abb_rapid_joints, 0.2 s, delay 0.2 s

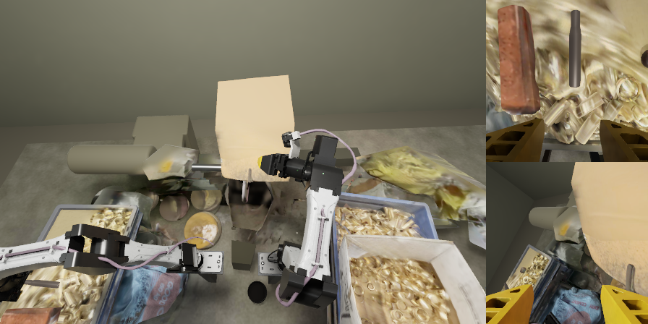R joints -14 62 75 -65 -61 -4, 240 -76 541, 48 79 -37, 47 -60 -65, 48. L joints 103 123 124 -74 5 15, -97 640 375, 0 31 -95, 100 -5 -1, 39. Camera -146 -20 1120, 55 2 -84, 3 -100 -1
T_ROB_R: MoveAbsJ [-13.6,61.6,74.6,-65.5,-61.4,-3.8], vmax, fine, tool0;
T_ROB_R: g_MoveTo 47.6;
T_ROB_L: MoveAbsJ [102.7,123.1,124.5,-74.0,4.6,15.4], vmax, fine, tool0;
T_ROB_L: g_MoveTo 39.2;

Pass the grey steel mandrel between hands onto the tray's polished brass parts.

T_ROB_R: g_MoveTo 48.4;
T_ROB_L: MoveAbsJ [102.8,123.3,124.4,-74.3,5.5,15.7], vmax, fine, tool0;
T_ROB_L: g_MoveTo 40.3;
